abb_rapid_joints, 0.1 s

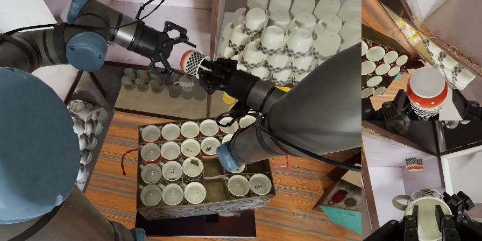R joints -55 -133 -122 70 113 186, 542 41 174, 51 85 -11, -84 52 15, 31. L joints -77 -102 -112 -66 37 -30, 552 74 184, 10 -80 -60, 72 -36 60, 79. Camera 74 -1 756, 44 11 -89, 12 -99 -6
T_ROB_R: MoveAbsJ [-55.0,-132.9,-122.4,69.8,113.0,186.4], vmax, fine, tool0;
T_ROB_R: g_MoveTo 31.2;
T_ROB_L: MoveAbsJ [-77.2,-102.4,-111.8,-66.3,36.8,-30.3], vmax, fine, tool0;
T_ROB_L: g_MoveTo 78.9;

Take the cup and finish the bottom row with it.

T_ROB_R: g_MoveTo 71.6;
T_ROB_L: MoveAbsJ [-79.4,-104.5,-112.8,-60.8,36.3,-33.7], vmax, fine, tool0;
T_ROB_L: g_MoveTo 74.6;
